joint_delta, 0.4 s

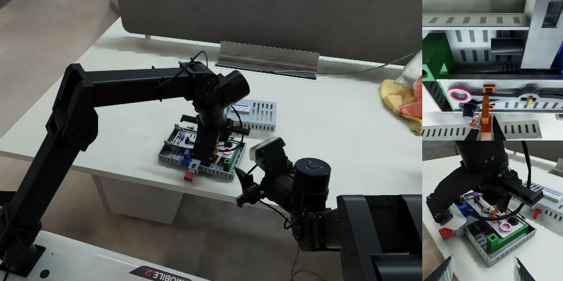R joints 17 76 17 44 -32 -10, 296 -110 112, 61 75 -25, 78 -63 0, 51. L joints -43 131 117 -60 -13 143, 409 -8 64, 33 -3 -94, 5 100 -2, 8. Camera -213 -181 690, 68 21 -70, 30 -95 0

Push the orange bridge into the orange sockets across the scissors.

R500501500500501500501 L498496481521485495492
